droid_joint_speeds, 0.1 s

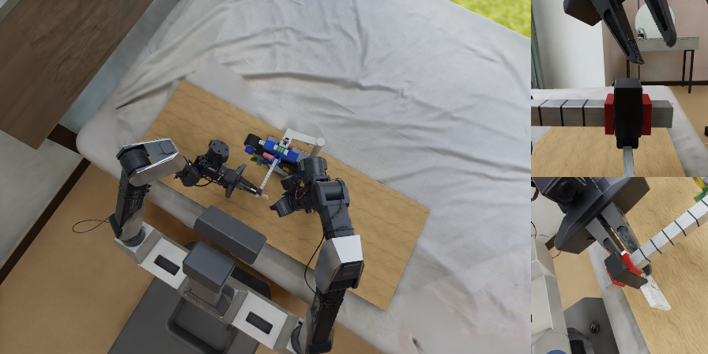R joints 38 115 -118 74 26 -24, 277 -46 316, -30 51 -80, 79 -34 -51, 25. L joints -28 109 -36 -52 -52 36, 291 33 244, 6 -96 -26, -100 -5 -3, 5. Camera 148 -81 1229, 20 11 -97, 49 -87 0

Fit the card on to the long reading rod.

[0.00, 0.00, 0.00, 0.00, 0.00, 0.00, 0.75, 0.00, 0.00, 0.00, 0.01, -0.01, 0.03, 0.81]
